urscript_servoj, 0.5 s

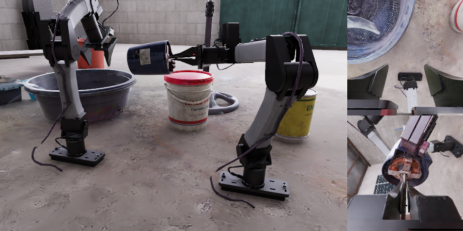R joints 31 65 55 0 -61 90, 155 -22 367, -5 100 -8, -14 -9 -99, 8. L joints 11 85 109 -87 5 9, 272 354 314, 46 0 -89, 2 -100 1, 87. Camera -708 -272 486, 90 27 -35, 29 -96 0
servoj([0.5433, 1.1268, 0.9628, 0.0008, -1.0704, 1.5740]) # right
rq_move(232) # right
servoj([0.1944, 1.4886, 1.9094, -1.5271, 0.0916, 0.1516]) # left
rq_move(0) # left

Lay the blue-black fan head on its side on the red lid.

servoj([0.5453, 1.1411, 0.9538, 0.1571, -1.0348, 1.5703]) # right
rq_move(255) # right
